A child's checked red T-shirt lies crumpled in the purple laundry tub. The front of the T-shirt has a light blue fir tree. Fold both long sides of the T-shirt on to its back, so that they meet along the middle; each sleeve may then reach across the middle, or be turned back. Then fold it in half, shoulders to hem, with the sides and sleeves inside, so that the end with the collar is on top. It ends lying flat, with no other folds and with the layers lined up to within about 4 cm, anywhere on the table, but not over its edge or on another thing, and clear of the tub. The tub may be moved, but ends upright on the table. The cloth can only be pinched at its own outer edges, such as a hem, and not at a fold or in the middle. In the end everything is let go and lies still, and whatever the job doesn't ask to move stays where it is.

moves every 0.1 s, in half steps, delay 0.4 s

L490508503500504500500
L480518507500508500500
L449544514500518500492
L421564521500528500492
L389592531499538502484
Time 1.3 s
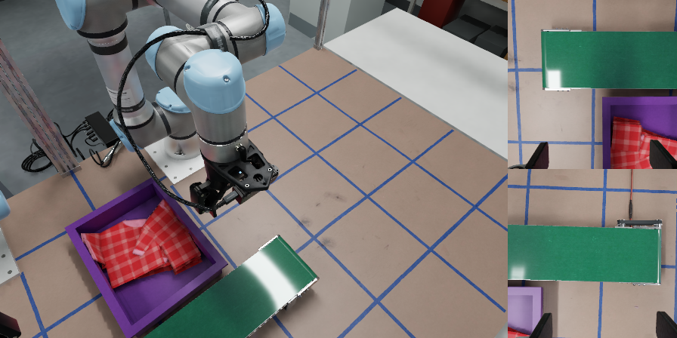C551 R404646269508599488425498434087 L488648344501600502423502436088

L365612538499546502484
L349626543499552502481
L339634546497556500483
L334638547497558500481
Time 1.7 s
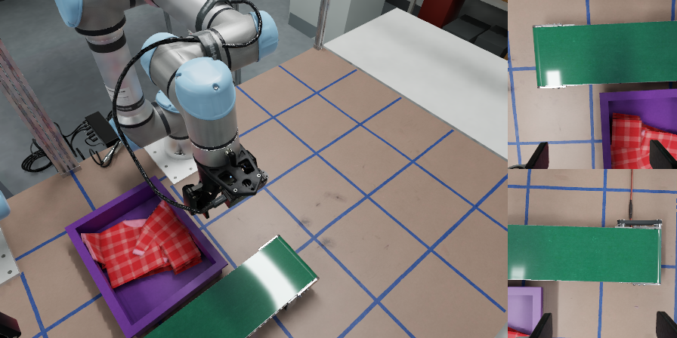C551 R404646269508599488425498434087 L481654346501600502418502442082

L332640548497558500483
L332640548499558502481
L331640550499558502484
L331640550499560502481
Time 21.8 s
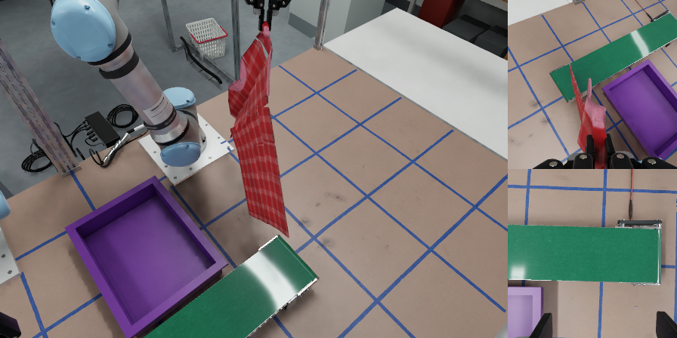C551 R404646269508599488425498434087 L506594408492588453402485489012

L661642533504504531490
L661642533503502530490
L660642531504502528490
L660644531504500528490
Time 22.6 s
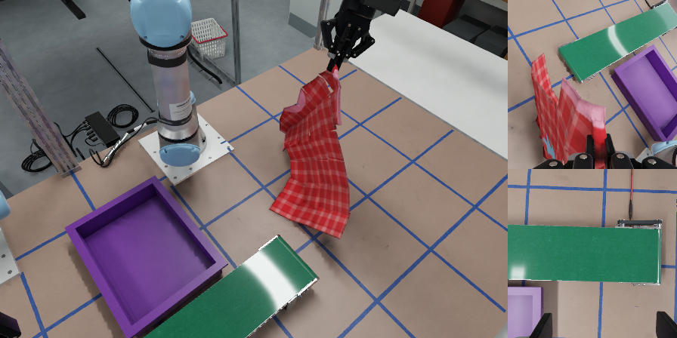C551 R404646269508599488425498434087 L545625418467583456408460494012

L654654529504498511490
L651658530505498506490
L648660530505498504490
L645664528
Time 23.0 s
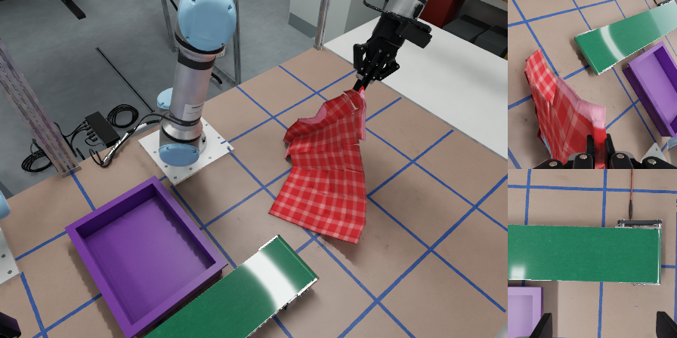C551 R404646269508599488425498434087 L566645423458580457413451493012

L642666528504498501490
L638668527504496501490
L635672525506496499490
L630674524506496499490
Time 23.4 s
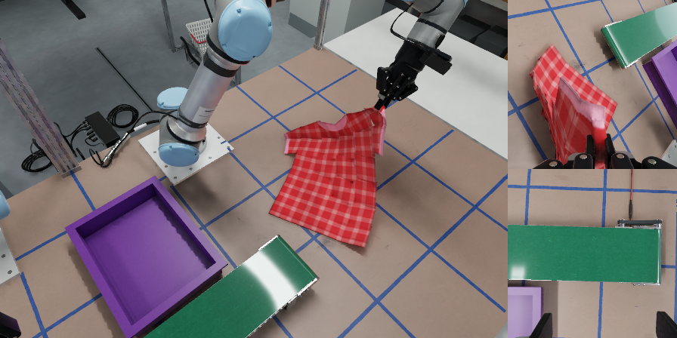C551 R404646269508599488425498434087 L585663426456580458415449491012

L627678524506496499490
L619676523504496501490
L611672522504496501490
L598666520503496500490
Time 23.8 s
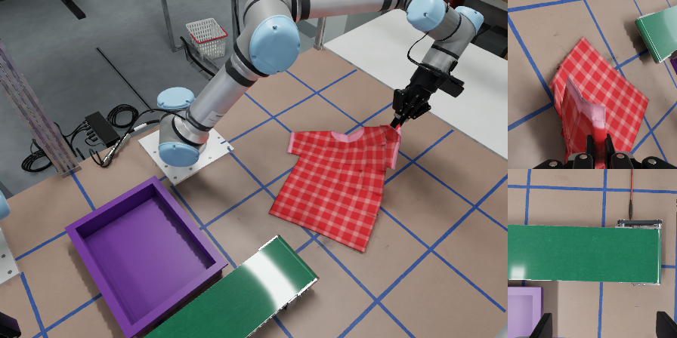C551 R404646269508599488425498434087 L601683429457580459415449489012

L588660517503496500490
L575644514503496500490
L563630513
L548602509503496500490
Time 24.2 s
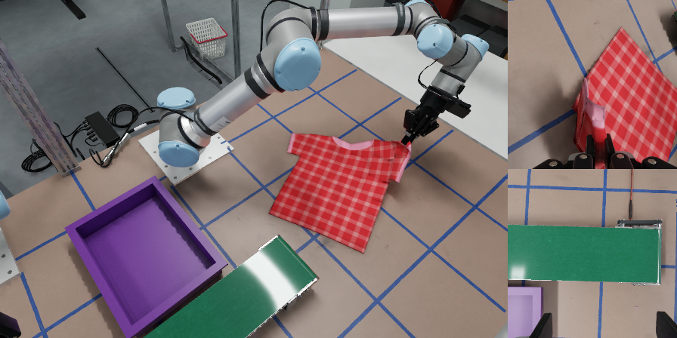C551 R404646269508599488425498434087 L614701432458581460415449487012

L535580507
L522552504
L513532503
L506518502
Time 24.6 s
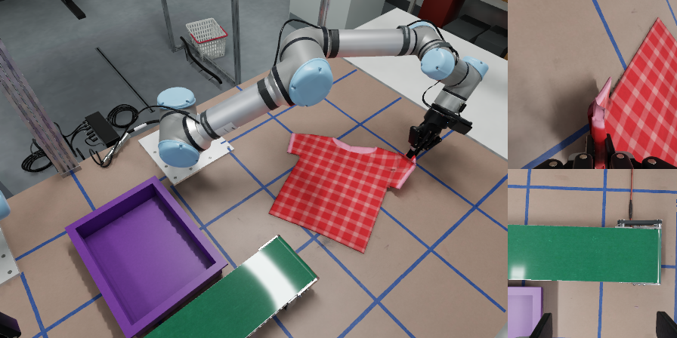C551 R404646269508599488425498434087 L625721434459582460415450485012

L502510501
L502506501
L500506500
L500504500
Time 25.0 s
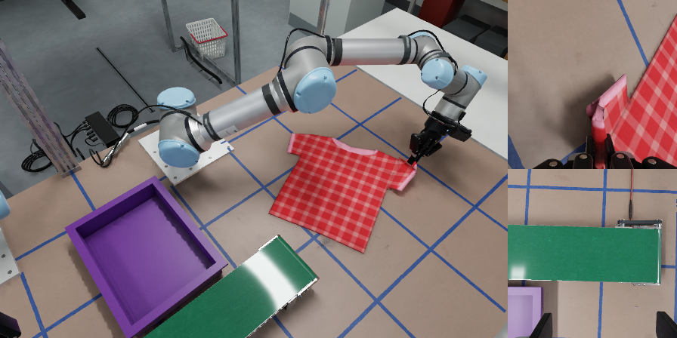C551 R404646269508599488425498434087 L627726434459582460415450483012

hold
hold
hold
hold
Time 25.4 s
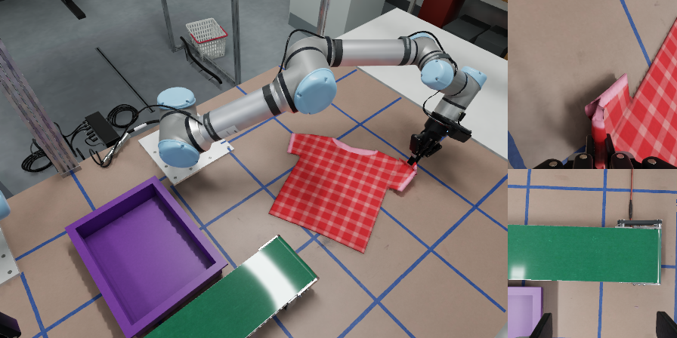C551 R404646269508599488425498434087 L627727434459582460415450483012

hold
L500500500500500500514
hold
L500498500500500500518
L500498500500500500518
L502484501500500500515
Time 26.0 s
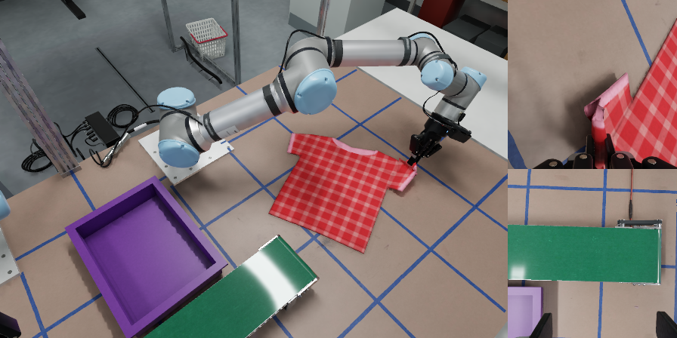C551 R404646269508599488425498434087 L627727434459582460415450483012

L504472505
L506446505500504497500
L508428506501508496500
L502440497505526484500
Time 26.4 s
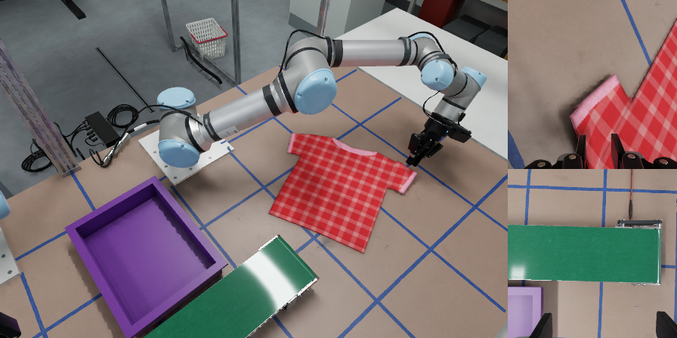C551 R404646269508599488425498434087 L627727434459582460415450483028

L498460486509542472500
L492486471513558460500
L488502463516570452500
L484516458517578448500
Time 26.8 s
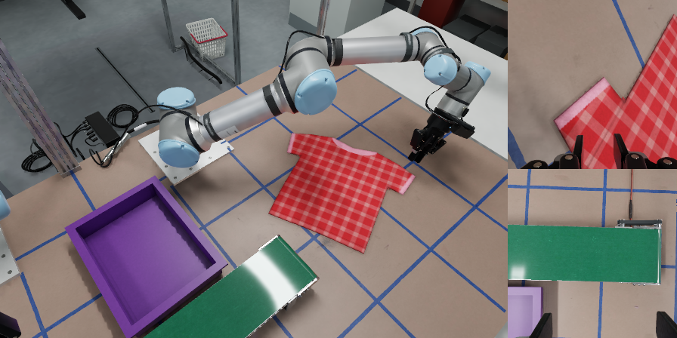C551 R404646269508599488425498434087 L628720435459583461414451485030

L482524454518582446500
L481526453518584443500
L482526451518584443500
L484524455517578448500
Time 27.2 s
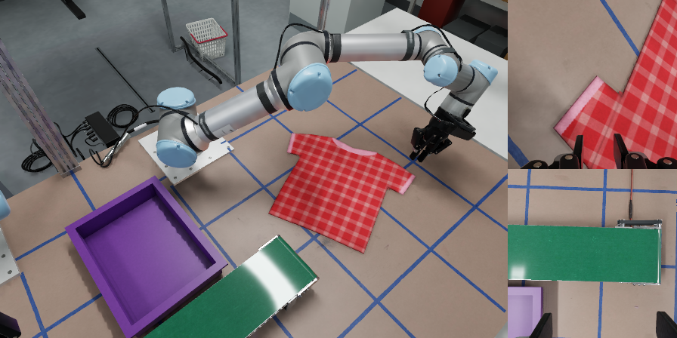C551 R404646269508599488425498434087 L627720432466591476406466505030

L484522458516570452500
L487516467514556463500
L489512474510542470500
L492506484507528480500
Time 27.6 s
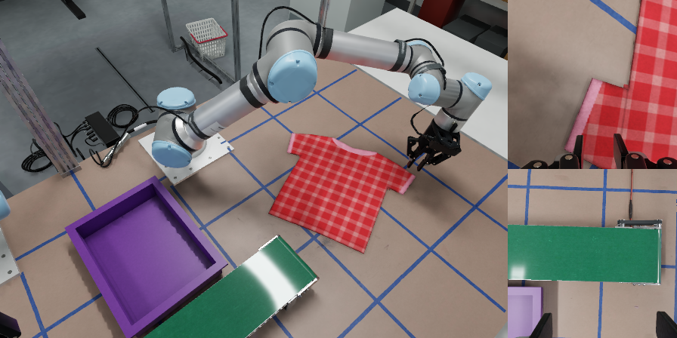C551 R404646269508599488425498434087 L625724426483598492408487537030

L494502491504516488500
L498498496502508494500
L500496497
L501496498
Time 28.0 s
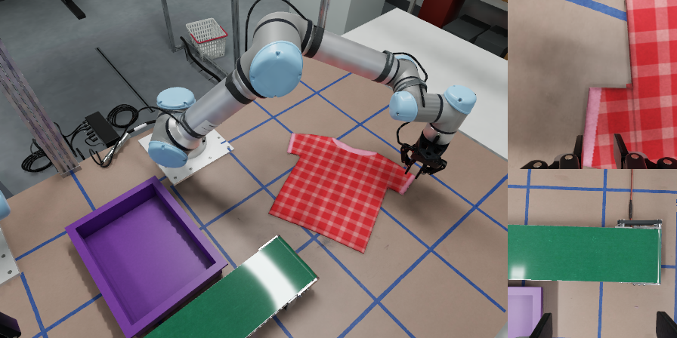C551 R404646269508599488425498434087 L624726422497600499417498556030

L501496498
L500496500
hold
hold
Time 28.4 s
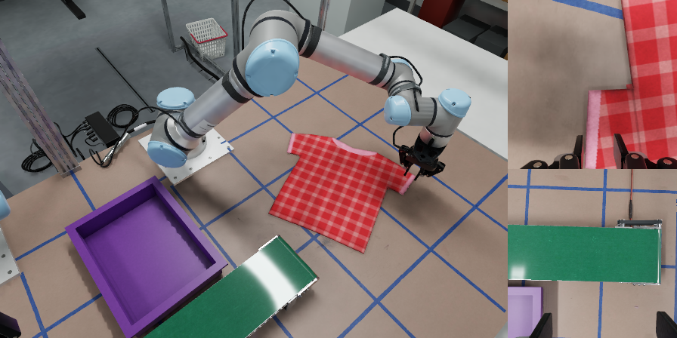C551 R404646269508599488425498434087 L624726422499600500419499559030

hold
hold
hold
hold
L500510497500502500500
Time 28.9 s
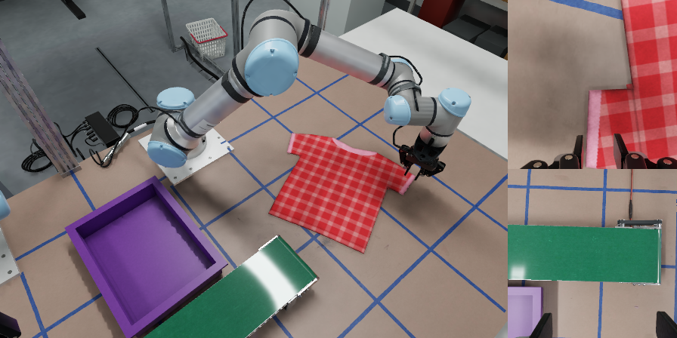C551 R404646269508599488425498434087 L624726421499600500419499559030

L501520496500504500500
L502540491500508500500
L503560487500510500500
L501568488500510500500
L500566490500508500500
L500554493
L499542494
L500530497500502500484
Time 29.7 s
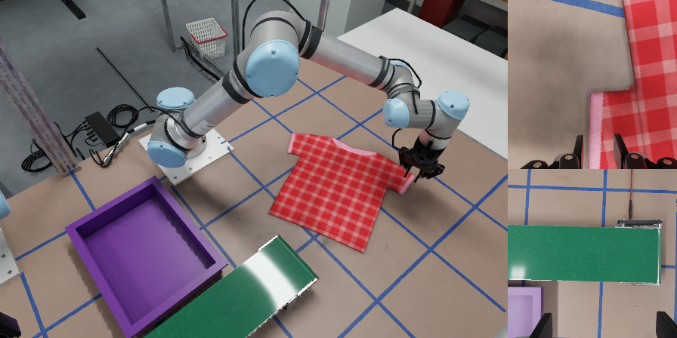C551 R404646269508599488425498434087 L624730421500600500421500562030

L498520499500500500484
L498514499500500500470
L498512499499500502470
L498510499499500502480
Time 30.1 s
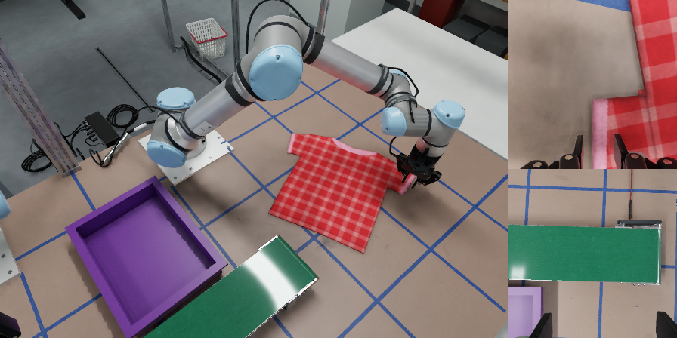C551 R404646269508599488425498434087 L624735420500600500423500563030

L498508499499500502485
L498506499500500500489
L500504500500500500489
L500502500500500500489
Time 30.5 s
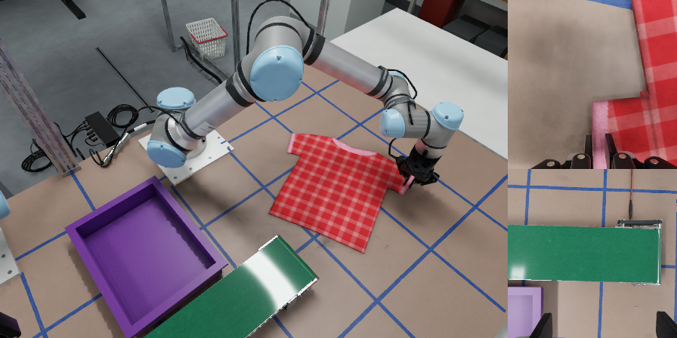C551 R404646269508599488425498434087 L624736420500600500423500563011

hold
hold
hold
hold
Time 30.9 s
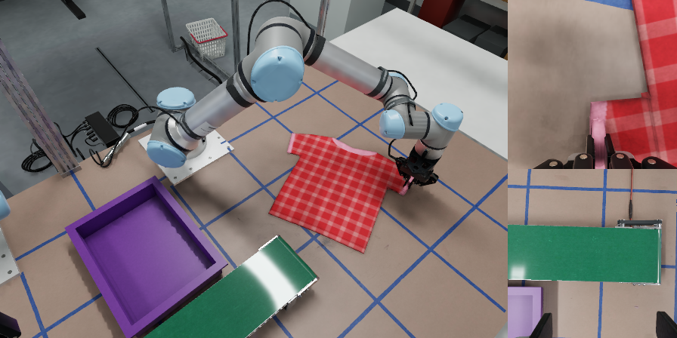C551 R404646269508599488425498434087 L624737420500600500423500563011

L501478498
L504456498
L500410497502498501490
L498366499500496500490
L478340509500490497490
L458326518498484496490
L429332534493478487490
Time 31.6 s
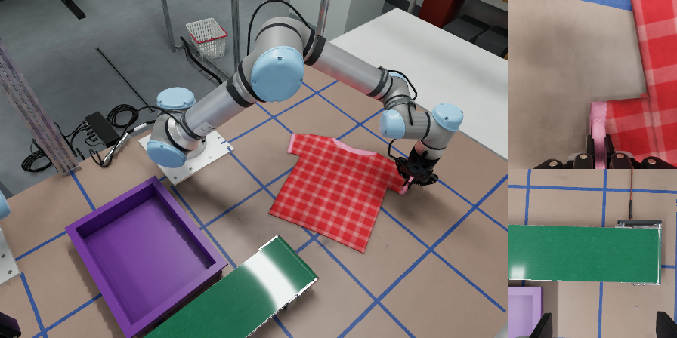C551 R404646269508599488425498434087 L624735420499600500423500563011

L404344547486474479490
L379372559478470466490
L362394568472468454490
L347430575470468444490
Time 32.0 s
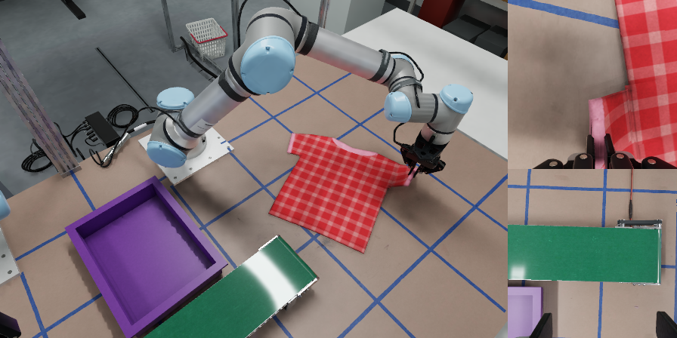C551 R404646269508599488425498434087 L621717421500600499420501560011

L339458579467468437490
L337496579469468431490
L337524579469468429490
L346558573473468427490
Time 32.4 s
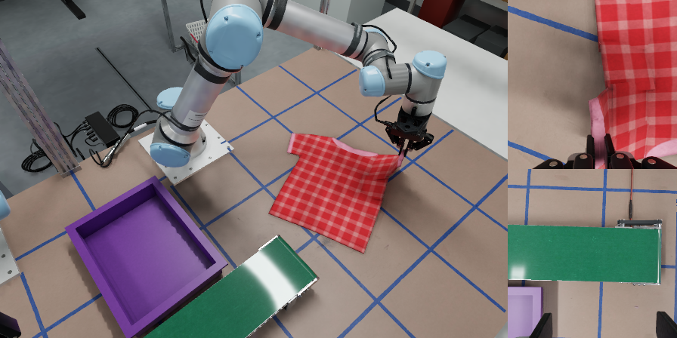C551 R404646269508599488425498434087 L607702428516598491414518548011

L355584568474468425490
L376602557478474433490
L392614546481478440490
L412618536485484451490
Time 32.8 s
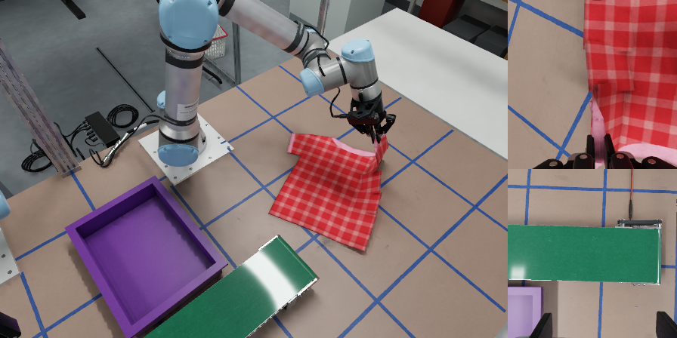C551 R404646269508599488425498434087 L588703438544588483418548532011

L428618528489490462490
L445598519493494472490
L460576512495496481490
L475548506497498488490
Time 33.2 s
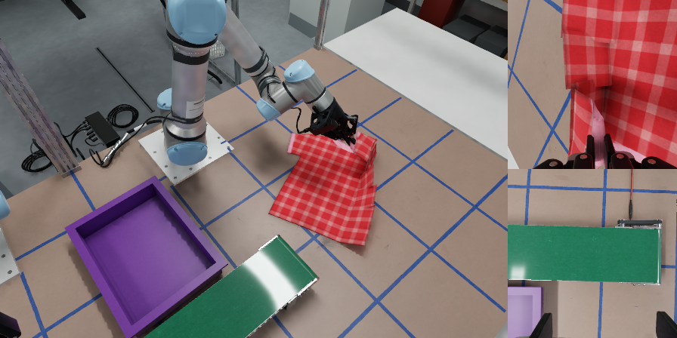C551 R404646269508599488425498434087 L575715445567572482431570519011

L488528503498498493490
L493514502
L497508500
hold
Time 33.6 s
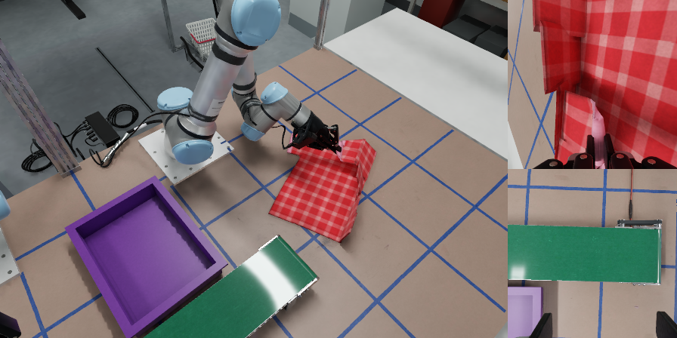C551 R404646269508599488425498434087 L569727447575563481439578515011

hold
hold
hold
hold
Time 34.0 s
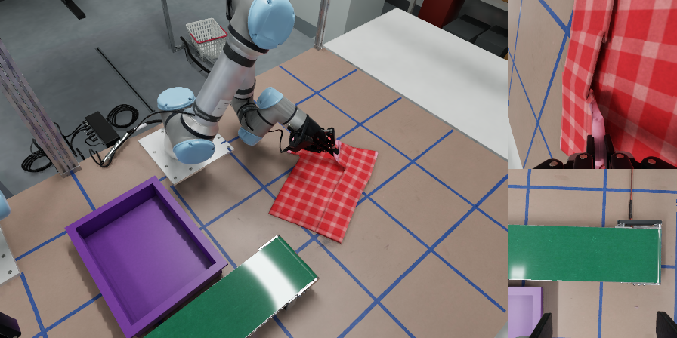C551 R404646269508599488425498434087 L568729448576562481440579514011

L500498500500500500514
hold
L500498500500500500519
L500498500500500500519
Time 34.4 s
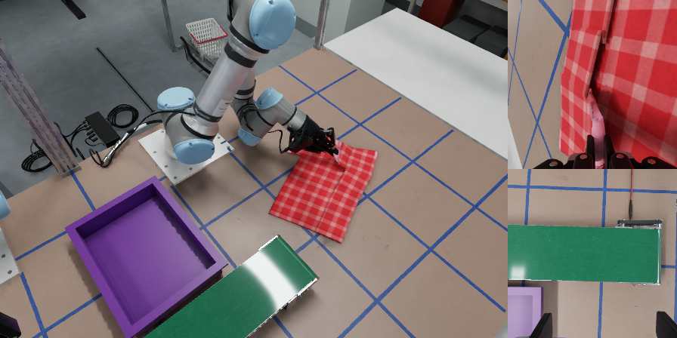C551 R404646269508599488425498434087 L568729447576562482440579514011

L496482502500500500515
L493468502
L479446504502502507500
L466428505505504514500
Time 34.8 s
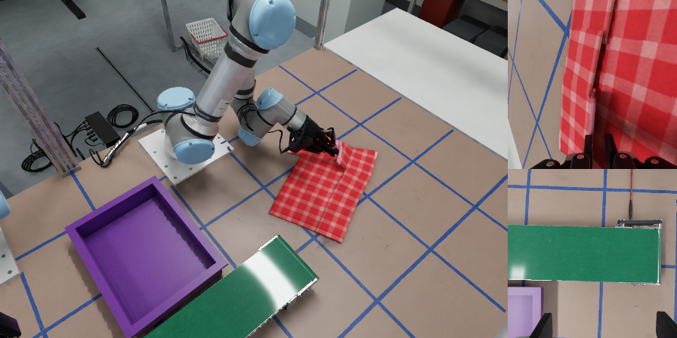C551 R404646269508599488425498434087 L568729447576562481440579514020

L444446500513510535500
L424468497522514554500
L406494494528518572500
L396512491531522584500
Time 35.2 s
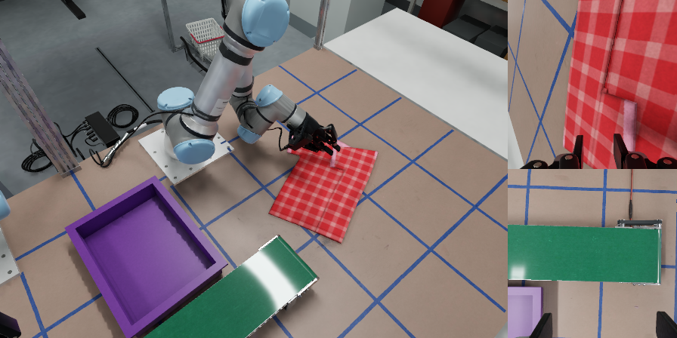C551 R404646269508599488425498434087 L567724448575563481439578515030

L387520489534524591500
L383524489536524595500
L387522489534524591500
L396518491533522585500
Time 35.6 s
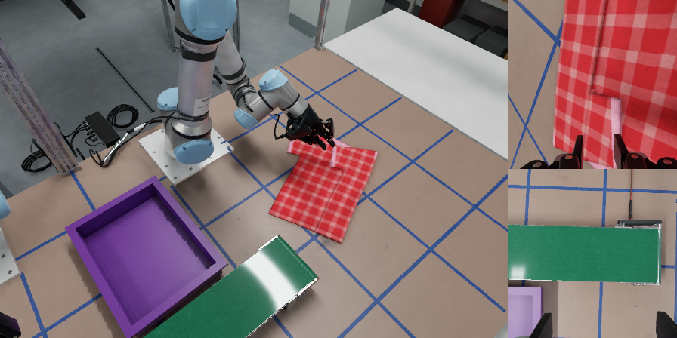C551 R404646269508599488425498434087 L559721448558580484424560524030

L418512495526518568500
L440508497520514550500
L461504498513510533500
L478504499508506519500
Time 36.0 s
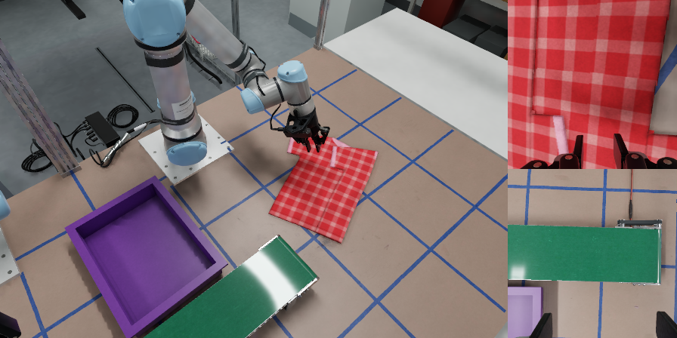C551 R404646269508599488425498434087 L545725446522597492410523538030

L490502500504504511500
L496502499
hold
hold
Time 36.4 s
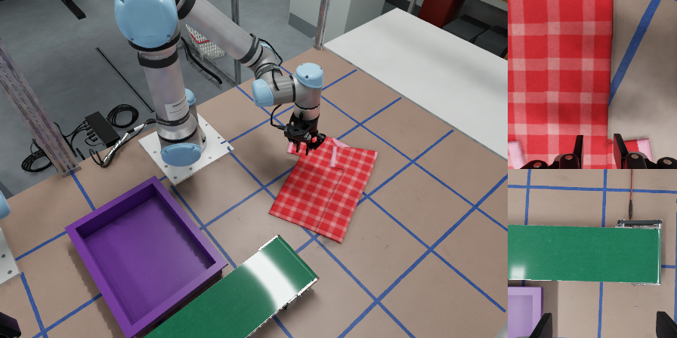C551 R404646269508599488425498434087 L538726446502600499410502544030

hold
hold
hold
hold
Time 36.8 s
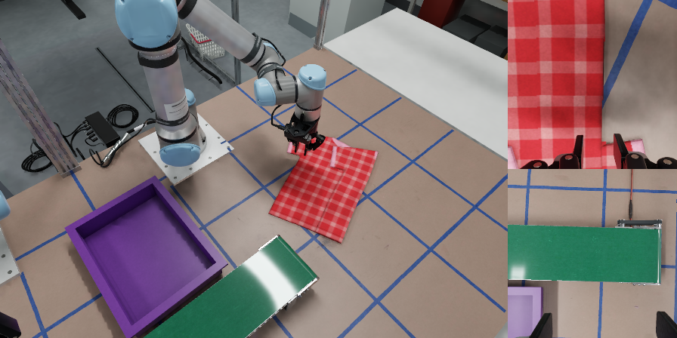C551 R404646269508599488425498434087 L538726446499600500410499545030

hold
L499510502
L499520502
L497540500500502500500
L494556501
L494558501
L496556502500502500500
L497544500
